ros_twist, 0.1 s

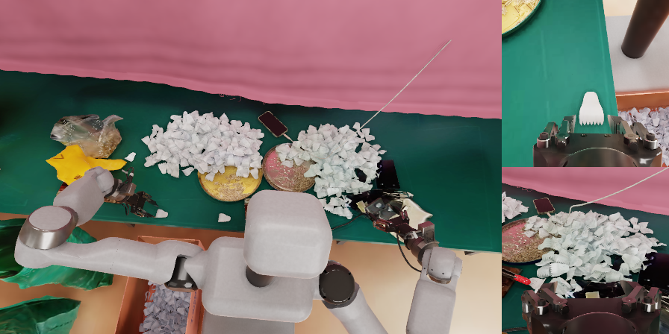R 300 -448 181, 75 31 -58, 39 -92 1, 88. L 263 440 35, -3 -44 -90, -100 6 0, 45. Camera -116 31 1236, 46 2 -89, 8 -100 2

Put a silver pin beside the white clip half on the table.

right_twist: {linear: {x: 0.000, y: 0.000, z: 0.000}, angular: {x: 0.00, y: 0.00, z: 0.00}}
right_gripper: {position: 0.088}
left_twist: {linear: {x: -0.005, y: 0.003, z: 0.212}, angular: {x: 0.00, y: 0.04, z: 0.00}}
left_gripper: {position: 0.045}
